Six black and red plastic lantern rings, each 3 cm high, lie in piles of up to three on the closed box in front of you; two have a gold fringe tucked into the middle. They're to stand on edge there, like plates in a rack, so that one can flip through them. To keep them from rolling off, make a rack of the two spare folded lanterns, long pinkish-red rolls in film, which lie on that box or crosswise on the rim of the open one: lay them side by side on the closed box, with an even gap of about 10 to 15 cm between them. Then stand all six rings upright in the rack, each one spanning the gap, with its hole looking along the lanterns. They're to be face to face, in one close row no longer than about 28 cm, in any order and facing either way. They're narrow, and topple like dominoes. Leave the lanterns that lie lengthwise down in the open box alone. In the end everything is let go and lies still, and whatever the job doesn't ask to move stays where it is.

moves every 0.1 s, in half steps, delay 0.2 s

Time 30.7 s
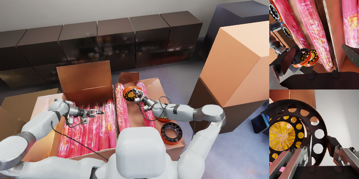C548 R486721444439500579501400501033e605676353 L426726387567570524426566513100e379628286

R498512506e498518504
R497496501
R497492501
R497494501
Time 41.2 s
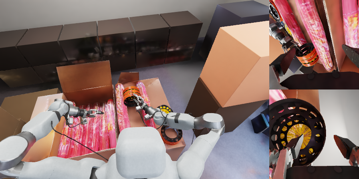C548 R492731432440500580500400500072e614691345 L426726387567570525426566513100e379628286

R559504469453510503500
R572500481446512503500
R575500487446512503500
R581504494446512503500e536480442
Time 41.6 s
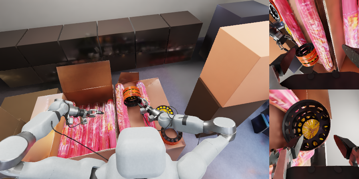C548 R503734426445526579502405532072e622686335 L426726387567570525426566513100e379628286

R586510498446512503500e528488451
R592516509446514503500
R598520516447514501500
R601526518447514501500
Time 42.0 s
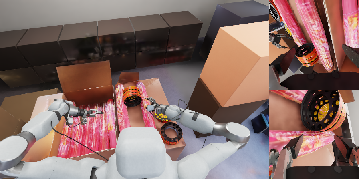C548 R519738425450556566507427568072e628682326 L426726387567570525426566513100e379628286

R606530522447516501500
R610538524445516500500
R611544526445516502500
R610550528447518501500e472506549
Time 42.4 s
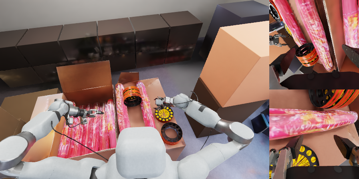C548 R538746427454578542513459590072e627680327 L426726387567570525426566513100e379628286

R609552530448516499500e464510558
R582546522461512500500
R563534521476512500500
R534520508489506500500
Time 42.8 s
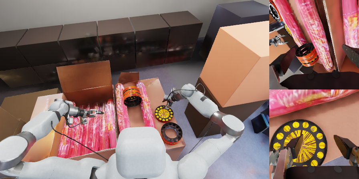C548 R557755432457589516521493598072e622680335 L426726387567570525426566513100e379628286

R511508505
hold
hold
hold
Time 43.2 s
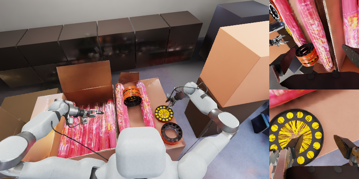C548 R561758433457589513523497597072e620681339 L426726387567570525426566513100e379628286

hold
R498516499
R498534499
R499544497
R501542498
R501538498
R501536498
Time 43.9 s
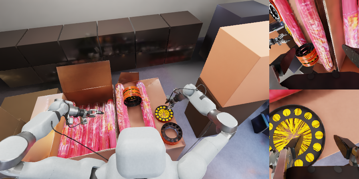C548 R561765433457589513523497597072e619683340 L426726387567570525426566513100e379628286

R500522500499500502460
R500508500499500502460
R500498500500502500460
R500498500500502500460
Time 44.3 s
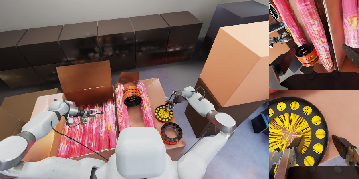C548 R561770433457589513523498597045e619685340 L426726387567570525426566513100e379628286

R500498500500500500465
R500498500500500500465
R499498502500500500465
hold
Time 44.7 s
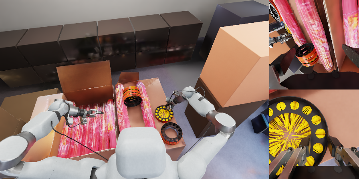C548 R561770433457589513523498597036e619684340 L426726387567570525426566513100e379628286

R499468502
R499440502
R491396507513498499490
R481372509522496499490
R460360511535492500490
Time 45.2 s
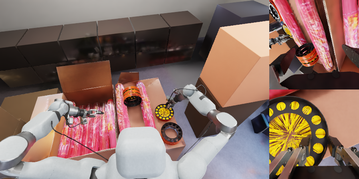C548 R561760433457589515524495597036e620681338 L426726387567570525426566513100e379628286

R443364515542488499490
R423380506551486498490
R411390505557484499490e526510455
R399414491557482499490e524520460
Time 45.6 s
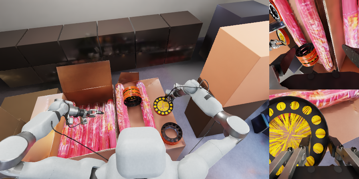C548 R552733437457582538519467592036e626677329 L426726387567570525426566513100e379628286

R392430488559484499490
R386452477557484499490
R384462471555482498490
R381476468556482496490
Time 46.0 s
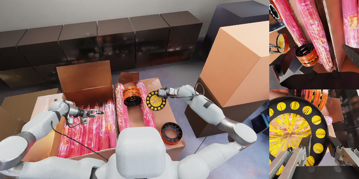C548 R533717436453560565511430571036e629679324 L426726387567570525426566513100e379628286

R380486465558484497490
R374506459555484498490
R374518459553484499490e470550555
R381538464549484497490e459562565
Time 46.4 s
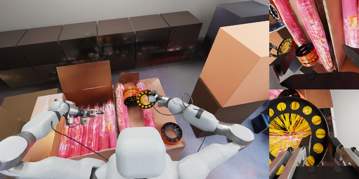C548 R511711431447528580503406535036e627685327 L426726387567570525426566513100e379628286

R391552470546486498490
R430564489531490498490
R467570505518496499490
R494540513509500500490
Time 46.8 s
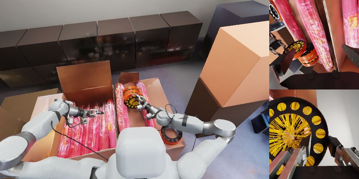C548 R490719425439501579501400502036e620694338 L426726387567570525426566513100e379628286

R498522504
hold
hold
hold
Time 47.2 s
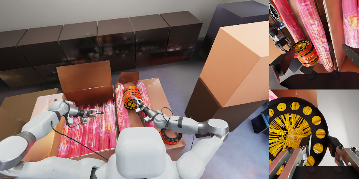C548 R489725426439498579500400498036e616698341 L426726387567570525426566513100e379628286

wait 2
R499512508
R497526516
R498534514
R499532506
R499520502498500499537
R498508499498500499537
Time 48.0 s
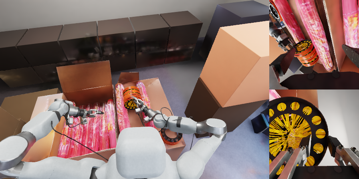C548 R489729429439498579501400498036e615700342 L426726387567570525426566513100e379628286

R498502499500500500534
R498502499500500500516
hold
hold
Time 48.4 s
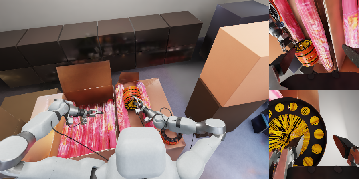C548 R489730429439498579501400498072e615700342 L426726387567570525426566513100e379628286

hold
R510502476
R521502452
R528502436492498499500
R529500432486498498500
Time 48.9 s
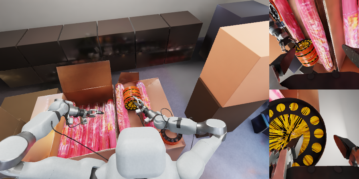C548 R491730425440498580500400498072e618699339 L426726387567570525426566513100e379628286

R545498437468498493500
R555502439452496490500
R566490444450496489500
R570492445450496489500
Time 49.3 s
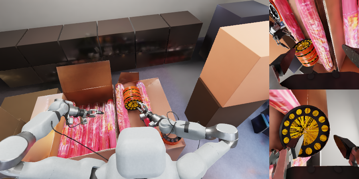C548 R501733414440521577494403522072e626693327 L426726387567570525426566513100e379628286

R576496450448496489500
R581500454448496489500
R587502461450498489500e515492450
R590508463451498487500e510498467
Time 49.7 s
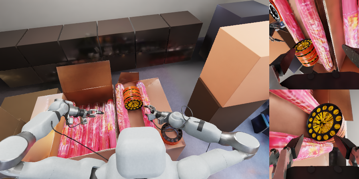C548 R516735402441555559484421559072e634685313 L426726387567570525426566513100e379628286

R592514464449498487500
R594518464448500489500
R597520468448502489500
R596526465446500488500
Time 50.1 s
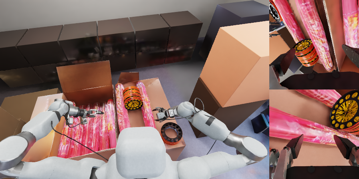C548 R534739394446579531476451584072e635684309 L426726387567570525426566513100e379628286

R592530468448498489500
R592536470451500487500
R570532478465502491500
R548528484476502496500
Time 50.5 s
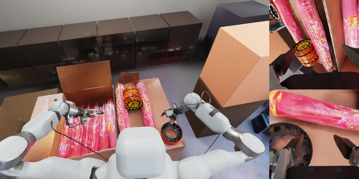C548 R552746387454589497471488595072e634683312 L426726387567570525426566513100e379628286

R524516489487500499500
R508506497
hold
hold
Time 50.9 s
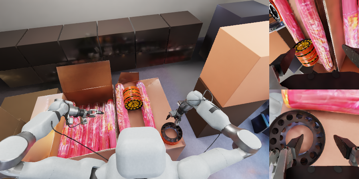C548 R558750385456589488472499596072e633683315 L426726387567570525426566513100e379628286

hold
R501518503
R503534503
R504546502
R504546502
R503542499
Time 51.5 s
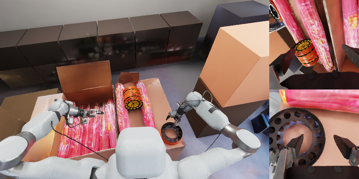C548 R558755386456589488472498596072e632684316 L426726387567570525426566513100e379628286

R503538499
R501522498501500498460
R501510498501500498460e499486502
R500502500500500500460e499484502
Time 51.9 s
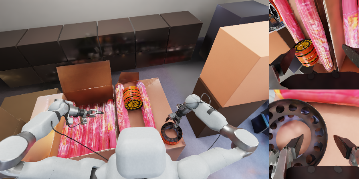C548 R558761386456589488472499596063e632684317 L426726387567570525426566513100e379628286

R500498500500500500460
R499498502500500500467
R500500500500500500470
R501502498500500500470
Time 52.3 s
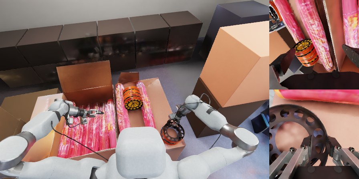C548 R558761386456589488472499596031e632683317 L426726387567570525426566513100e379628286

R501502498500500500470
R500500500
R497474501502500501490
R495448502504500500490
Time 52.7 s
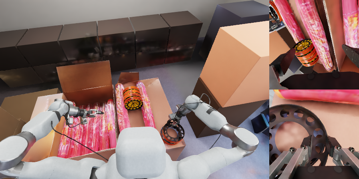C548 R558762385456589488472499596031e632683316 L426726387567570525426566513100e379628286

R471416516520500504490
R448398523535500509490
R429394528547500512490
R419398530552500511490
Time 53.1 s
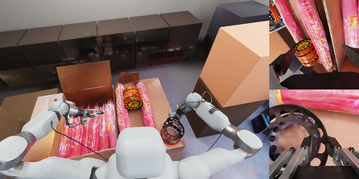C548 R554748388454589500473486595031e634682312 L426726387567570525426566513100e379628286

R411406529554500512490
R408412530554500512490
R407424529554500512490
R404432530554500512490
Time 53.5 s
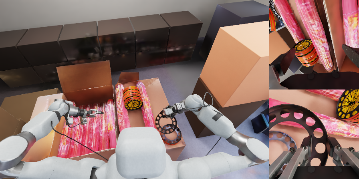C548 R538728394446578533478450584031e636682305 L426726387567570525426566513100e379628286

R405444529554500512490
R403454528552500511490
R402470525550500511490
R401480527552500511490
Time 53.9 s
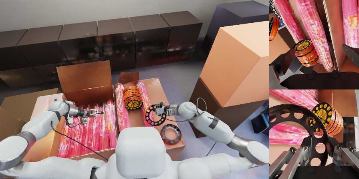C548 R520715402442553562486419557031e635682306 L426726387567570525426566513100e379628286

R402498530549500513490
R403512532547500512490e462546599
R414540537545500511490e451568603
R427558547543500512490
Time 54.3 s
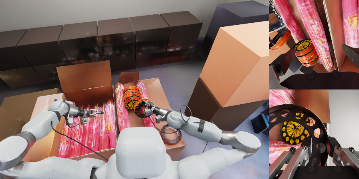C548 R501712409439520577494402520031e630686320 L426726387567570525426566513100e379628286

R458574541524502506490
R484570532510502502490
R500534520
R503516508
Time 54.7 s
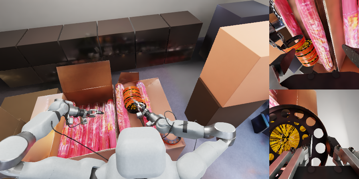C548 R491722415439499579500400499031e622697334 L426726387567570525426566513100e379628286

R501504503
R501504503
R501504503
R501504503
R502504501
R502502501
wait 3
R493510506
R483518508
R479526508
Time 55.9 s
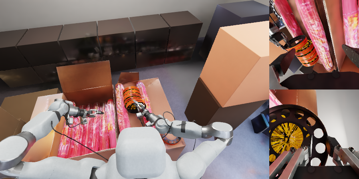C548 R490724416439498579500400498031e620699337 L426726387567570525426566513100e379628286

R481522509
R487518505
R493516501
R496508498502500501540
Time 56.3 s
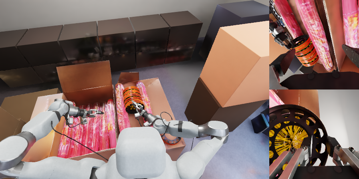C548 R487729418439499579500400499031e617701339 L426726387567570525426566513100e379628286

R498504499500500500540e500516496
R498500499500500500539e500514496
R498492499502500501521
R498492499502500501507
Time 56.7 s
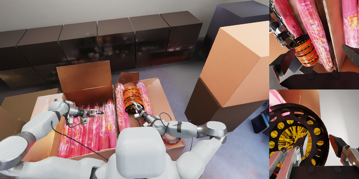C548 R487731418439500579500400499066e617703340 L426726387567570525426566513100e379628286

R498494499
R496494498
R496496498
R499496497
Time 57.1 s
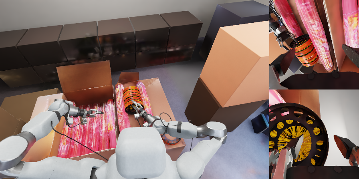C548 R487731418439499580500400499072e617704339 L426726387567570525426566513100e379628286

hold
hold
hold
hold
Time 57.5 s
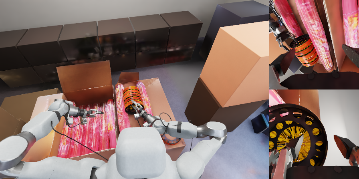C548 R487731418439499579500400498072e618704338 L426726387567570525426566513100e379628286

R510500476
R521500452
R527506438491500500500
R529506438485500500500
R545508447467502496500
R558512456450502496500
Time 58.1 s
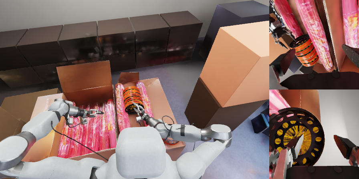C548 R492731408440502580500400503072e623701331 L426726387567570525426566513100e379628286

R569500462447502497500e551454413
R574502465450504496500e543462412
R583510469448506495500
R585514469448504495500
